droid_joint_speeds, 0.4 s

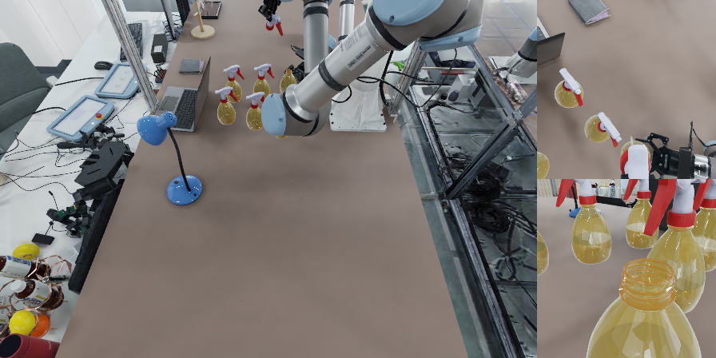R joints 2 -78 85 -3 50 29, 322 -150 30, 66 56 -49, 65 -76 0, 88. L joints -41 -151 -115 -71 -123 -39, 405 -37 443, 8 -40 -91, -58 -77 28, 17. Camera 368 1117 1009, 3 -58 -82, -100 -3 -1

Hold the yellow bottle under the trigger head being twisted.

[0.00, 0.00, 0.00, 0.00, 0.00, 0.00, 0.00, 0.53, -0.45, 0.67, 0.36, 0.50, 0.67, 1.00]
